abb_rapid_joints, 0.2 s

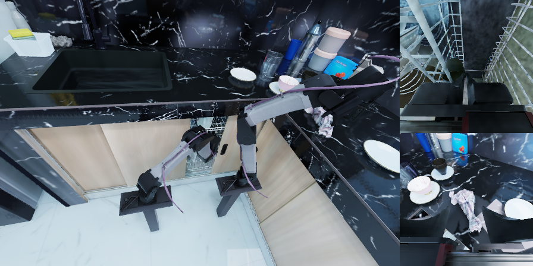R joints -118 69 113 -68 -59 -21, 27 -476 116, 55 -81 -21, -83 -56 0, 86. L joints -58 160 83 75 -57 -93, 411 -195 -384, 100 -1 -2, 2 1 100, 5. Camera -331 150 416, 65 -24 -72, -22 -97 11
T_ROB_R: MoveAbsJ [-117.8,69.4,113.2,-68.2,-59.5,-21.4], vmax, fine, tool0;
T_ROB_R: g_MoveTo 86.5;
T_ROB_L: MoveAbsJ [-58.1,159.7,83.0,74.7,-57.1,-92.6], vmax, fine, tool0;
T_ROB_L: g_MoveTo 5.1;

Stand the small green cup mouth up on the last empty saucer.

T_ROB_R: g_MoveTo 87.0;
T_ROB_L: MoveAbsJ [-59.6,158.3,81.0,74.6,-59.0,-92.6], vmax, fine, tool0;
T_ROB_L: g_MoveTo 0.0;
